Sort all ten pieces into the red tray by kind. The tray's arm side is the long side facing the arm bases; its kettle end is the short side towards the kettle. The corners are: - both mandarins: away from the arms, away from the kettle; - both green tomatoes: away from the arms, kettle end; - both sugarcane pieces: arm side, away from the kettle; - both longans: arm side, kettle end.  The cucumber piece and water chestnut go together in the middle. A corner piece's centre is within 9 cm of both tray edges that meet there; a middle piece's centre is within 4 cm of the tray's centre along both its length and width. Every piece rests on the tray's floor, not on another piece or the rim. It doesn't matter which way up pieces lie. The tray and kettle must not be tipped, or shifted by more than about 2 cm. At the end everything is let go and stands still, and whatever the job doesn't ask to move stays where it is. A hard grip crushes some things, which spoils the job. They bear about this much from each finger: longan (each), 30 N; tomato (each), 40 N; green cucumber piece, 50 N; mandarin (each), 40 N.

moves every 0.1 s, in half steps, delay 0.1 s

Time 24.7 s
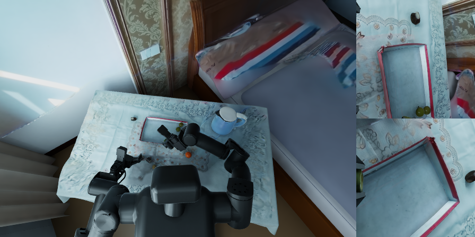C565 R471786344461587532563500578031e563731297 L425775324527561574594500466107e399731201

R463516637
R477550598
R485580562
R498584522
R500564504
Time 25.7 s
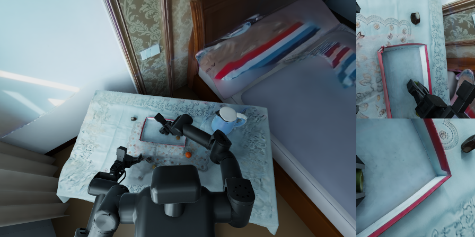C565 R464805370462587532563499578031e544724306 L425775324527561574594500466107e399731202

hold
R497502499498498501514 L523502501496508502460
R497502499498498501510 L548504502495516503460
R499500498500500500507 L590504503489532506468
L620510501484546508487
R500472500 L629502505485556510500
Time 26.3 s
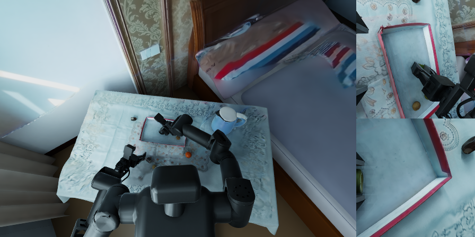C565 R464805370461587532562499578040e545724306 L438778323536568564587500451068e393733212

R502446499 L626502504484562513500
R532410501 L618504506487562518500
R566394497 L612504507490560519500
R608416500 L612502507491562521500
R624440492 L610504508494562523500
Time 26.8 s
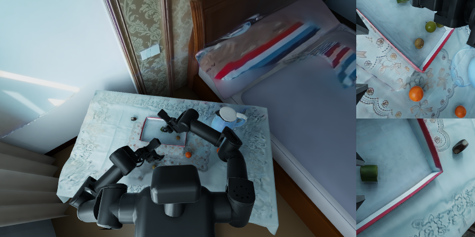C565 R476786368461587531562499578040e561719306 L471781321551583523544498410066e388736258

R642460487 L617506509497562524500
R637466482 L620510505498562526500
R636470483 L614520506501556524500
R629470484 L607532507504550521500
R598476489e567480456 L572538503503534514500
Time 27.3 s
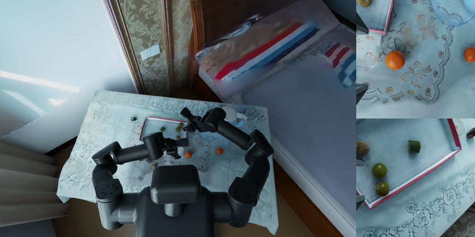C565 R512777364461587531562500579040e588713298 L501786321539592497494499400066e405729295

R567482494e541490467 L538536503503520510500e546474541
R528494492 L513522500501508506500e522484520
R511498499 L505504504
hold
hold
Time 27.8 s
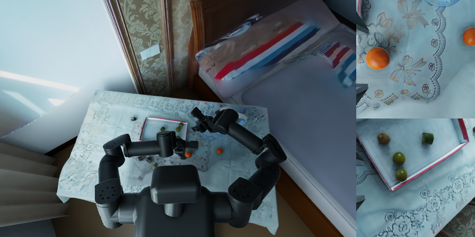C565 R520775363461587532562499578040e596710292 L505791322534594495486500401066e414725303

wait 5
L508522498
L516542496
L522560491
L525568492
L519556493
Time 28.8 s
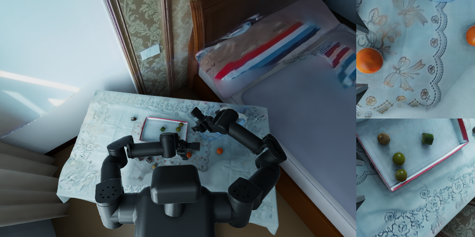C565 R520775363461587532562499578040e596710292 L509799322534594496486501401066e417727302

L512542494
L507524496
L504514495
L504506498
L504502498
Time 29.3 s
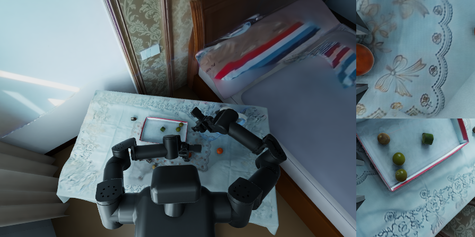C565 R520775363461587532562499578040e596710292 L511807321534594495486500401066e421730300

hold
hold
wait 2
L499502498500500500463
L499500498500500500463
L500500500500500500475
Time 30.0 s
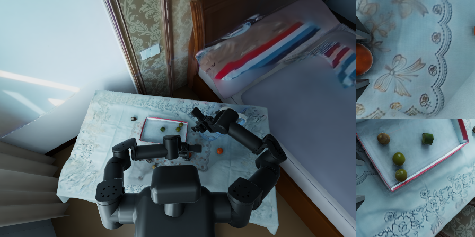C565 R520775363461587532562499578040e596710292 L512807321534594495486500401046e421731300

L500500500500500500491
L500500500500500500494
L500500500500500500494
L500500500500500500494
L500472500500500500504
L500442500
L482408521
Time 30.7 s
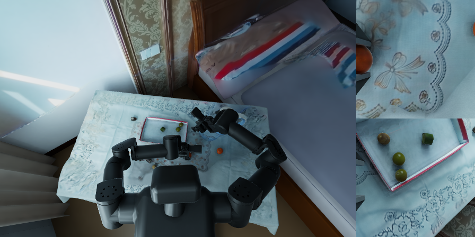C565 R520775363461587532562499578040e596710292 L511804320534594495486499401036e420729301

L462392536
L422422568
L396458586
L375488597
L376496596
